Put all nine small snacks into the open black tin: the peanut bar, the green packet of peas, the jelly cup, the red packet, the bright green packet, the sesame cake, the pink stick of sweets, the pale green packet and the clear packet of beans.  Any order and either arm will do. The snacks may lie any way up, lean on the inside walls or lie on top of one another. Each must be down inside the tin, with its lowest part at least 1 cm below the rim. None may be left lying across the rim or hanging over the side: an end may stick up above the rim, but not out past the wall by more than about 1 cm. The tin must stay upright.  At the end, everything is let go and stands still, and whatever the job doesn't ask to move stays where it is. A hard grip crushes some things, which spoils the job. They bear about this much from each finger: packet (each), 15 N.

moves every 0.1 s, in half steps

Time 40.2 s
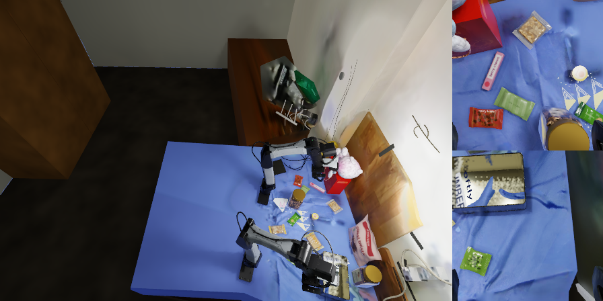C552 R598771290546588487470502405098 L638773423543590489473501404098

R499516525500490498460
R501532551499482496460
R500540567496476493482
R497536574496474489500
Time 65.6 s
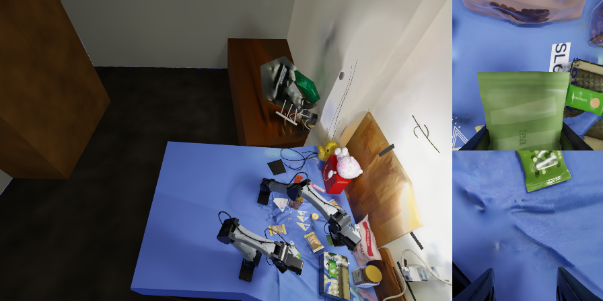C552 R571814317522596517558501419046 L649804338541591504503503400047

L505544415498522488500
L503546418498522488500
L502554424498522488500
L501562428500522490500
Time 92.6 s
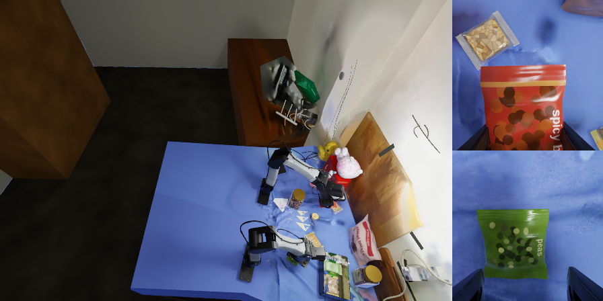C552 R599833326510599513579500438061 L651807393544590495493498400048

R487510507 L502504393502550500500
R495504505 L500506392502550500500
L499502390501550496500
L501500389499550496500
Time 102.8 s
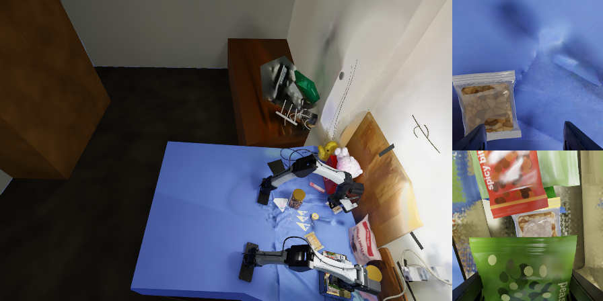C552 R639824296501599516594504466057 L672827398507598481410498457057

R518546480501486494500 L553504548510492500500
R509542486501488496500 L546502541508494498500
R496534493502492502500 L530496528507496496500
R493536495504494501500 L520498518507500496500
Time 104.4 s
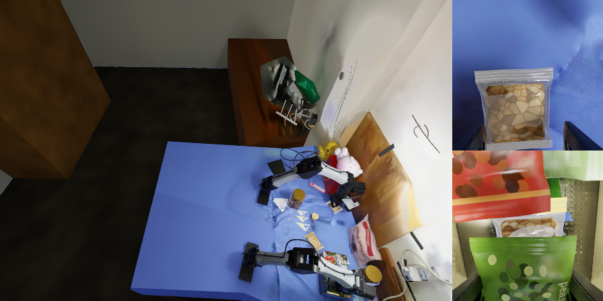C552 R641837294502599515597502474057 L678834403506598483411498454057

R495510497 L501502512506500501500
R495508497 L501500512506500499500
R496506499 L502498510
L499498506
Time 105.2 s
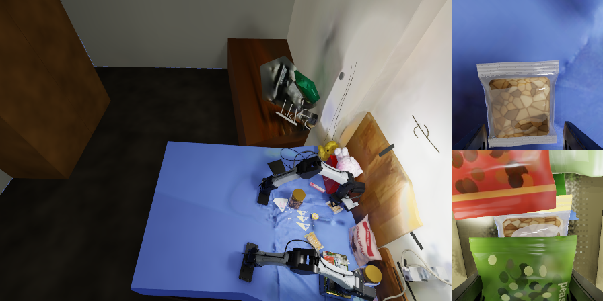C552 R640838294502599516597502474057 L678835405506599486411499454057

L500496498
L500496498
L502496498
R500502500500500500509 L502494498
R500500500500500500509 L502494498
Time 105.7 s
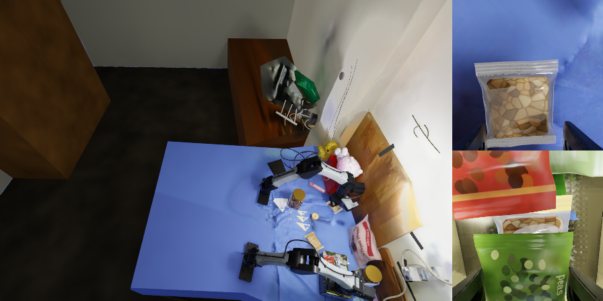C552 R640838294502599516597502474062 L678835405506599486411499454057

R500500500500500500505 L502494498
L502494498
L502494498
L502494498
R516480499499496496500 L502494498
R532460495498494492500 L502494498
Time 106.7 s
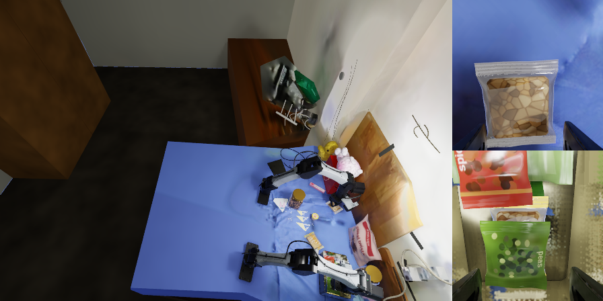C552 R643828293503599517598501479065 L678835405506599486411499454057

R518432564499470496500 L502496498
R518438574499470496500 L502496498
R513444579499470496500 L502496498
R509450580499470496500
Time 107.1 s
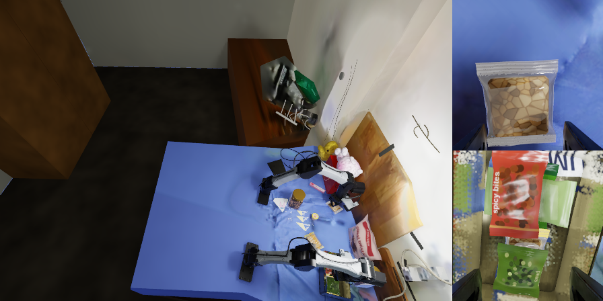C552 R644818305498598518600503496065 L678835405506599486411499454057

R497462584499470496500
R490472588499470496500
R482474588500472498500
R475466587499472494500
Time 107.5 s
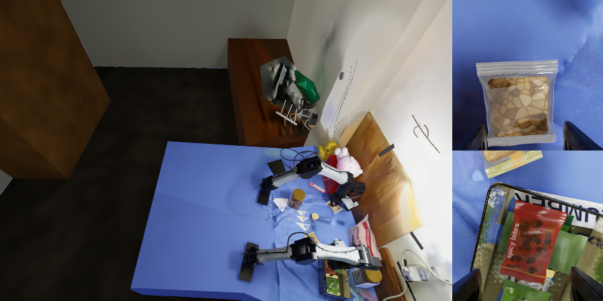C552 R641820319490598518599508511065 L678835405506599486411499454057

R473460585499474488500
R470462582499474488500
R468474580499476488500
R470490580500476490500
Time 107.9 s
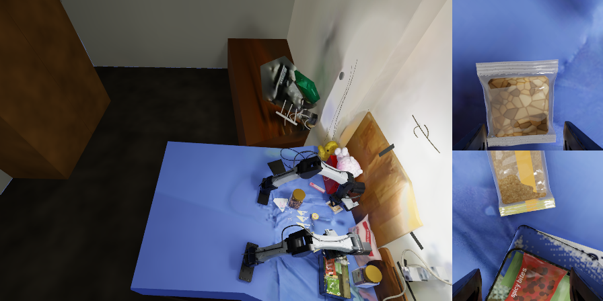C552 R637821332489598517597506524065 L678835405506599486411499454057

R469496578500478492500
R472506571500480492500
R478510560500482490500
R480508549500486490500
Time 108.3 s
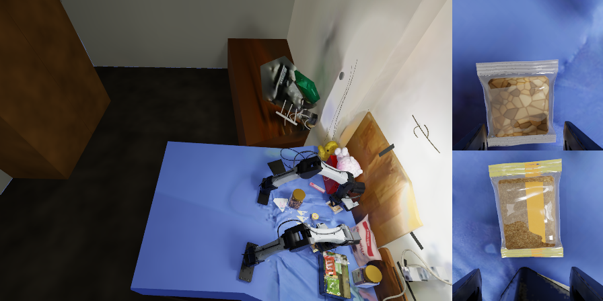C552 R632829342488598515594506534065 L678835405506599486411499454057

R484500542500490490500
R492484528500494490500
R498482519500496490500
R501484514500498490500
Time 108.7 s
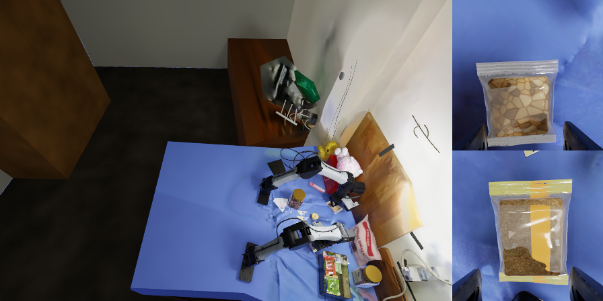C552 R631833345488598515593506537065 L678835405506599486411499454057

R501486514500498492500
R499486515500498492500
R501486514500500492500
R499488515500500492500
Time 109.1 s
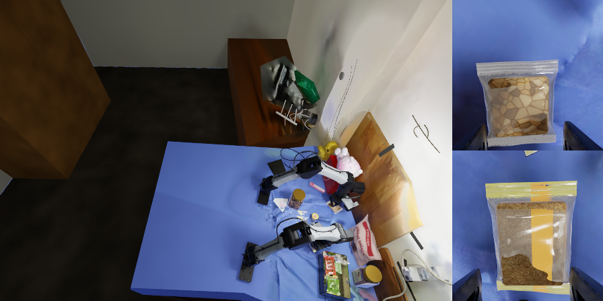C552 R630835346488598515592506538065 L678835405506599486411499454057

R501488514500500492500
R499488515500500492500
R501482514500500492500
R501476514501500494500
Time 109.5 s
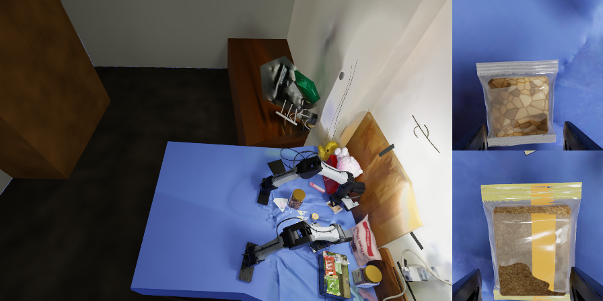C552 R630838346488598515592505538065 L678835405506599486411499454057

R501472512501500494500
R502472512501500494500
R503472514500500492500
R505472513500500492500
R502474512501500494500
R503478505
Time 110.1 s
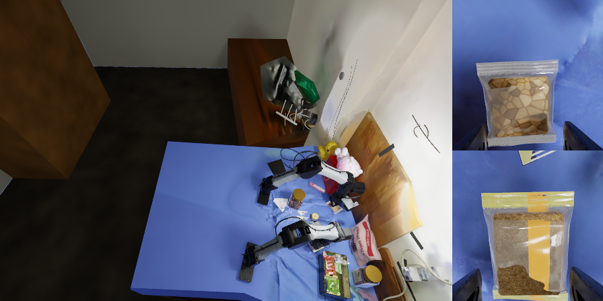C552 R630836348490598515592503539065 L678835405506599486411499454057

R504488501
R504494499
R502496500
R502496500
R502498500
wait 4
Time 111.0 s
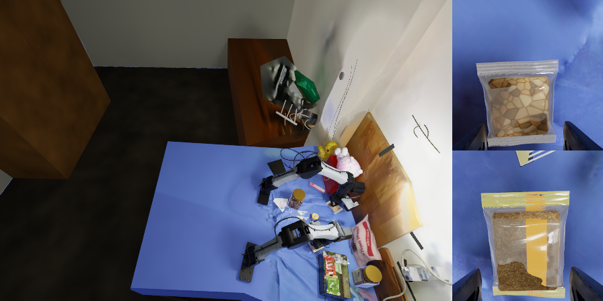C552 R630835348491598515592502538065 L678835405506599486411499454057

R499518504498500500517
R497534507498500502517
R491542508499500504507
R483550506498500509500
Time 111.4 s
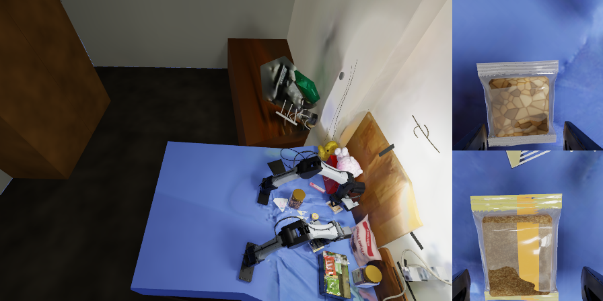C552 R632836349494599516592500538081 L678835405506599486411499454057

R480554504496500511500
R480554504496500511500
R480556502496500511500
R479558498497500513500
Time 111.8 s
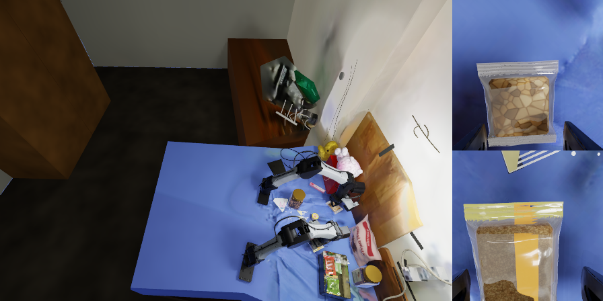C552 R631839350495599516592499538081 L678835405506599486411499454057

R479558498497500513500
R483548497496500511500
R485540497498500509500
R485536497498500509500
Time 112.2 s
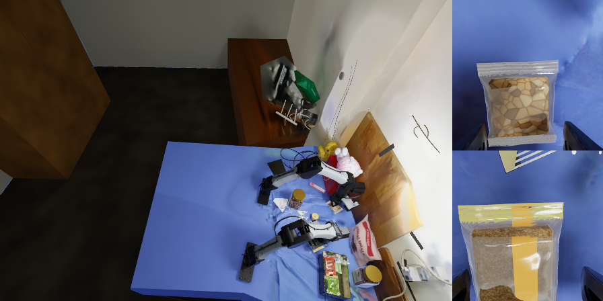C552 R632840350496599516592498538081 L678835405506599486411499454057

R483536495498500509500
R483534495496500511500
R483532495496500511500
R485530497498500509500
R487530497498500509500
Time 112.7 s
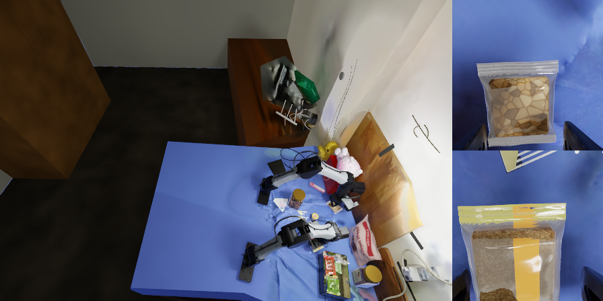C552 R631841350495599516592498538081 L678835405506599486411499454057

R485530497498500509500
R489526496498500509500
R491518498
R498508498
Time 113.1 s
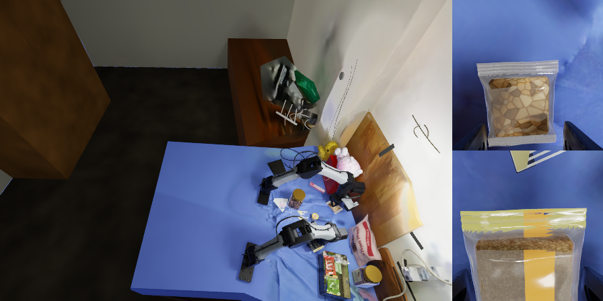C552 R630844350492598515592502538081 L678835405506599486411499454057

hold
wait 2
R502500500500500498495
R502500500500500498495
R500500500500500500494
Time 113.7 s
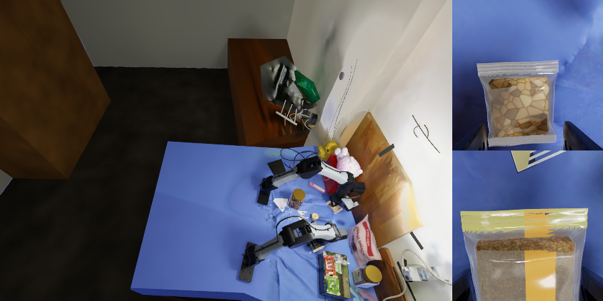C552 R630844350491598515592502538076 L678835405506599486411499454057

R500500500500500500494
R500500500500500500494
R500500500500500500494
R500500500500500500494
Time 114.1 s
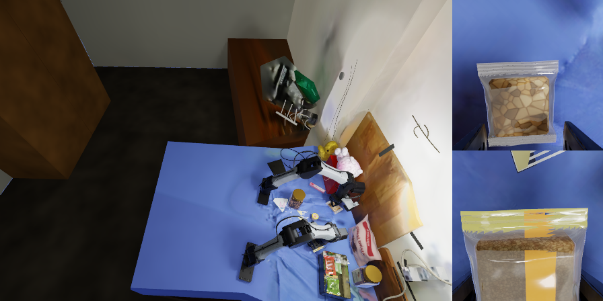C552 R630844350491598515592502538067 L678835405506599486411499454057

R500500500500500500494
hold
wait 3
R512470499499504494500
R527440501496508489500
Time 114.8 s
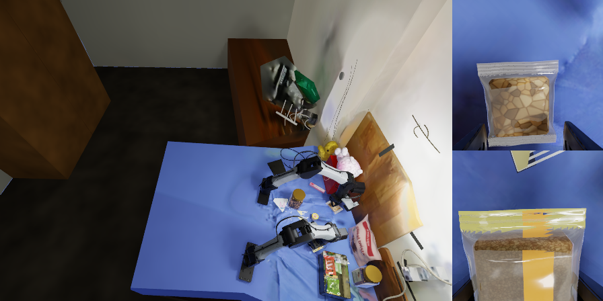C552 R629844350491599515593503538063 L678835405506599486411499454057

R533398493491516486500
R538362488488522482500
R544352474487526478500
R549350463487528476500
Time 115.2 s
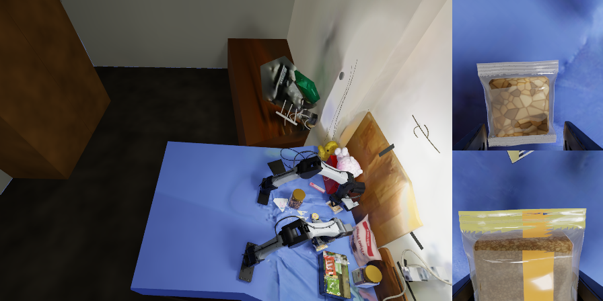C552 R632830348492599508596506529063 L678835405506599486411499454057

R550376445487528478500
R548404428488528480500
R542436407489528486500
R538458400488528490500
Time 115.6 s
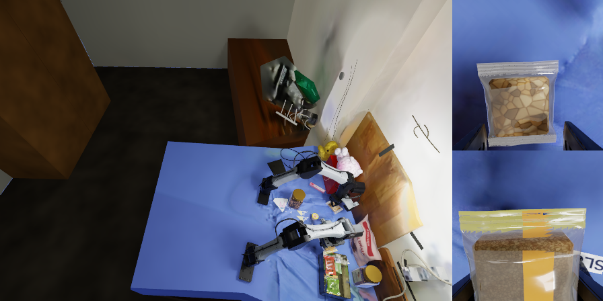C552 R638816338499600502599500515063 L678835405506599486411499454057

R533474405489524494500
R529490406487524499500
R525496405488522501500
R523498405490522500500
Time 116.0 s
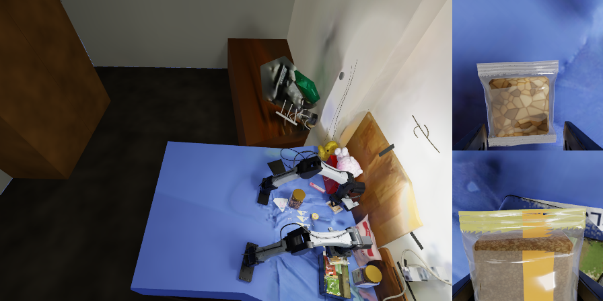C552 R641816324497600497600503503063 L678835405506599486411499454057

R521506404489522498500
R517510405487522497500
R515514407487522497500
R510524412487520497500
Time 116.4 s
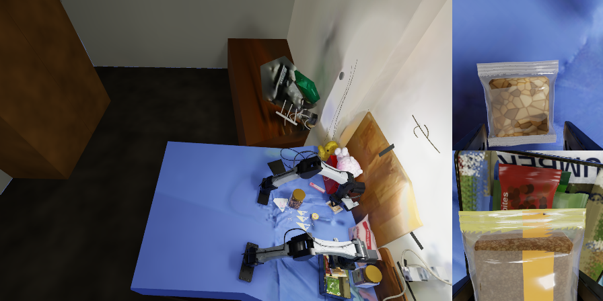C552 R642820312495600493600505493063 L678835405506599486411499454057

R503530420487518497500
R493534430488516501500
R486530442490514502500
R491514459492510500500
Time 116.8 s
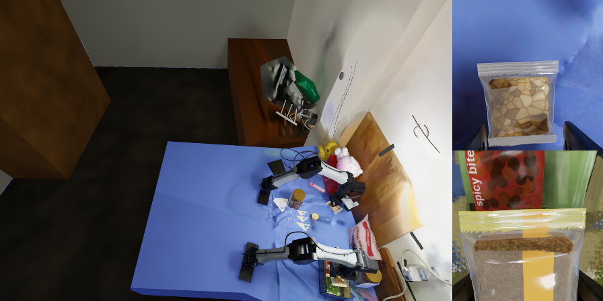C552 R643827301495599488599503484063 L678835405506599486411499454057

R491510465494508499500
R493506469494508499500
R493506469494508499500
R495504468495508497500
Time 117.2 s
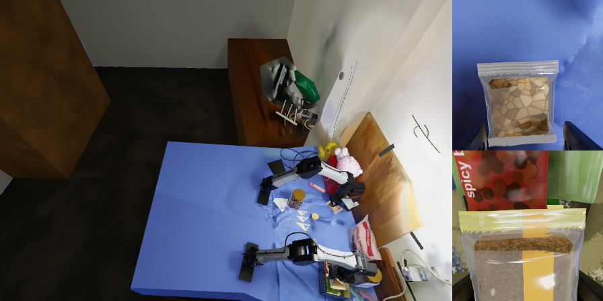C552 R642829299494599486598504482063 L678835405506599486411499454057

R494506471496506499500
R492504473496506499500
R494502473495506497500
R494502473496506499500
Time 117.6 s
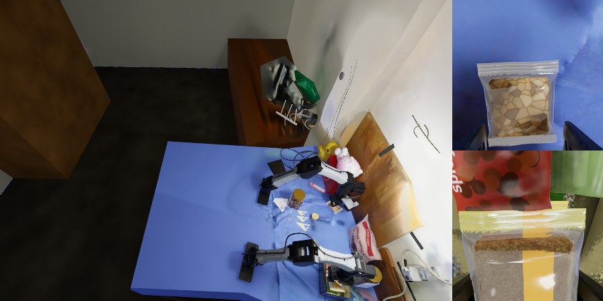C552 R641832297493599485598504480063 L678835405506599486411499454057

R495496477496506499500
R498492480495506497500
R498492482
R499490484
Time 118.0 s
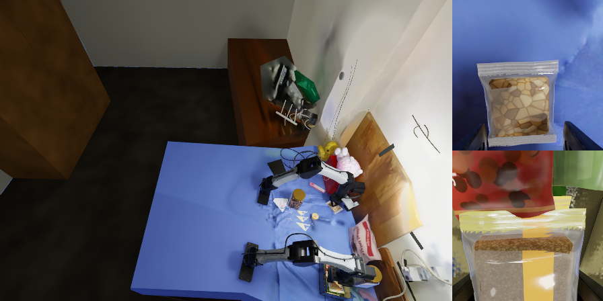C552 R641833296493598484598504479063 L678835405506599486411499454057

R499488484
R499488486
R499488488
R500490492
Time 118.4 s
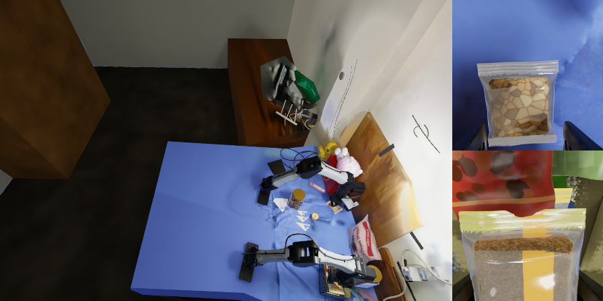C552 R641833294492598484597504478063 L678835405506599486411499454057

R501490496
R502490498
R502490500
R502490500
R502490500
R502490500
R500492500
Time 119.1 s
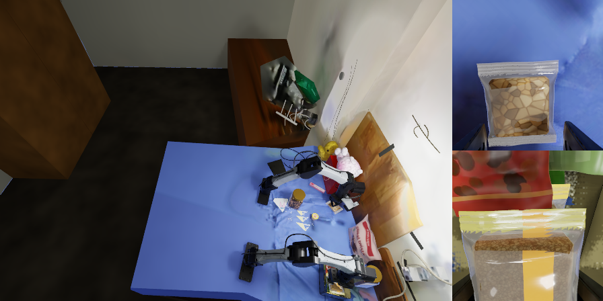C552 R641832294493598483597503477063 L678835405506599486411499454057

R500496500
hold
hold
hold
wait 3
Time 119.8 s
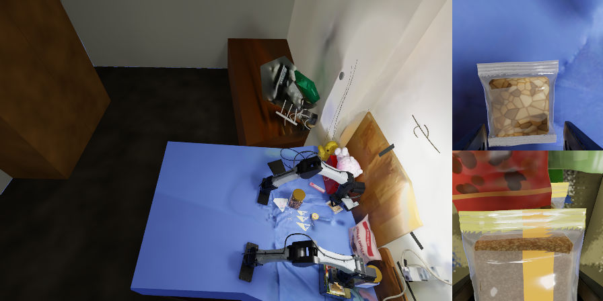C552 R641832294494598483597502477063 L678835405506599486411499454057

R500500500502498500509 L504510507500496500524
R500500500502498500509 L509520512500492502524
R500500500500500500505 L506532509500494502511
L501540506501494504500
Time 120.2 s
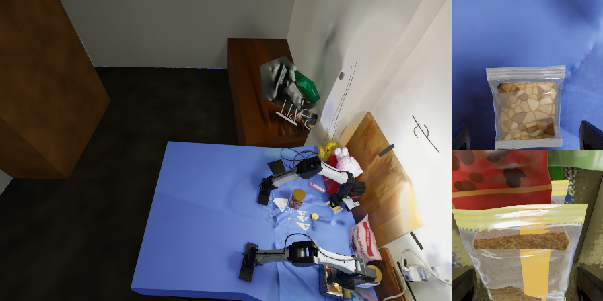C552 R641832293494598483597502477071 L680834404509598485411501454080

L495550503502496508500
L486556503502496512500
L482562504503496514500
L478566503503498514500
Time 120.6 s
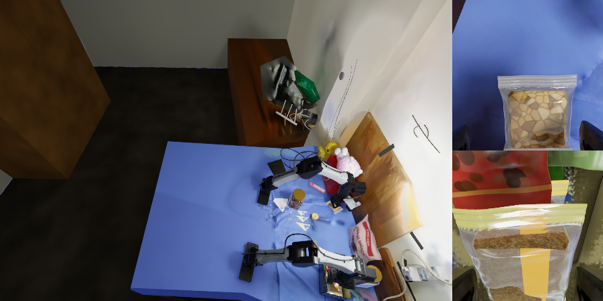C552 R641832293494598483597502477071 L683835404513598484412504453080

L474564503503498516500
L475564505503496516500
L477564507503496516500
L477560507503496516500
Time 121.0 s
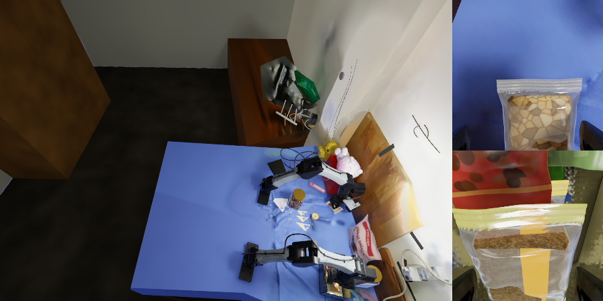C552 R641832293494598483597502477071 L683838404513598484412504453080

L475556507503496516500
L475552507503498516500
L475550507503498516500
L475550505503498514500
L475548505503498514500
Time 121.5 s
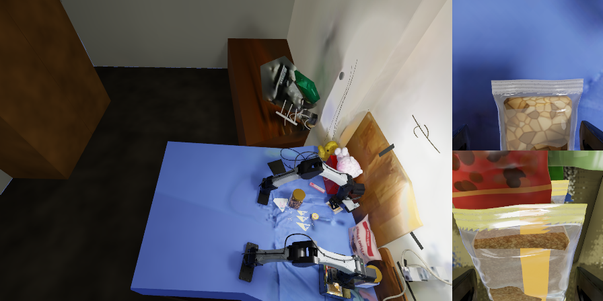C552 R641832293494598483597502477071 L682840404511598485412502452080

L478540505502498512500
L489524504502498508500
L496508503
hold
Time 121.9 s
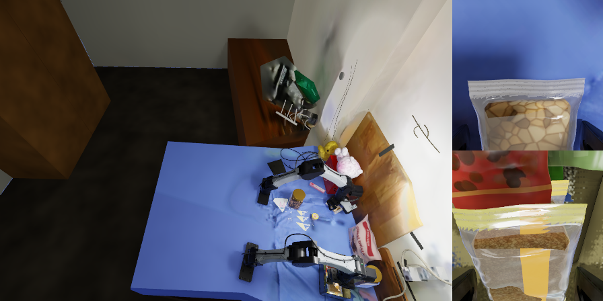C552 R641832293494598483597502477071 L680844404507599486412499452080

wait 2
R512480498503500495500 L498498500500500500495
R523460495504500491500 L498496500500500500495
R527438492507500486500 L498496500500500500494
R522432489514500487500 L500496500500500500494
